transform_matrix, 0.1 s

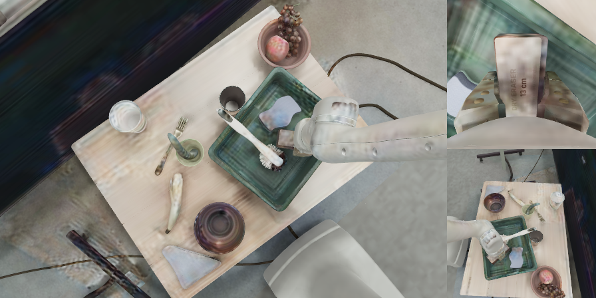R 474 -192 54, -1 0 -100, -68 73 0, 52. Camera 535 35 888, 8 -5 -100, -63 -78 -1
matrix: -0.734 -0.679 -0.006 0.474 -0.679 0.734 -0.004 -0.192 0.007 0.001 -1.000 0.054; gripper: 0.052

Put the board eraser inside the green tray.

matrix: -0.742 -0.670 -0.005 0.475 -0.670 0.742 0.001 -0.195 0.003 0.004 -1.000 0.039; gripper: 0.012
